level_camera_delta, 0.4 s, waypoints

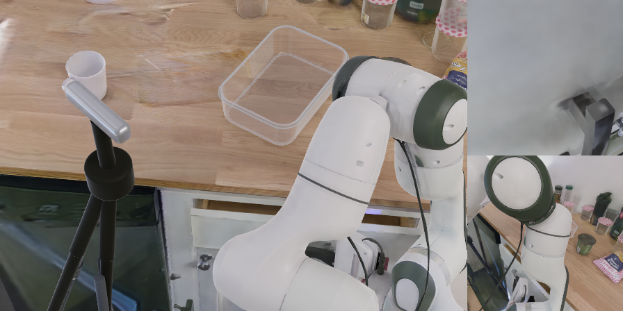R 141 1377 846, -78 24 58, -4 90 -43, 12. Camera 1235, 0 78 63, 100 0 0

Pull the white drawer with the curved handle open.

R496502478495490505488
